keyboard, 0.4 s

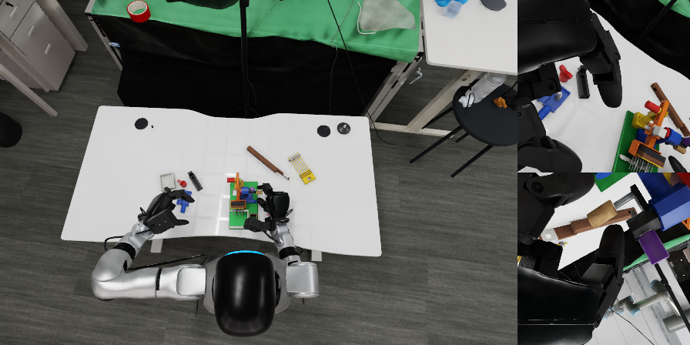R 0 1025 307, -51 62 60, -1 -71 71, 37, tips 3 62 134, 1 108 129, -42 45 65. L -233 911 214, 70 71 -6, -17 8 -98, 56, tips 10 -51 129, 9 -117 134, -36 -43 61. Camera 1091, 0 93 36, 100 0 0

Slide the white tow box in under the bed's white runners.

R> d9 r11 s11 z7 L> z6
